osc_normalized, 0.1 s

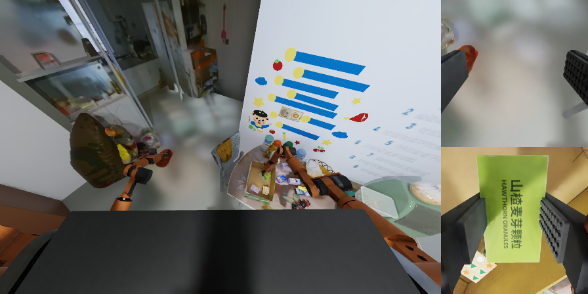R 525 -384 106, 0 0 -100, 46 -89 0, 37. L 561 398 361, 76 1 -65, 0 -100 -2, 73. Base. Camera 58 -1 1059, 62 -1 -78, -1 -100 0

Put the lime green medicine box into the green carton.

[-0.002, 0.003, -0.042, 0.000, 0.000, 0.000, 0.15, 0.000, 0.000, 0.000, 0.000, 0.000, 0.000, -1.00, 0.000, 0.000, 0.000]
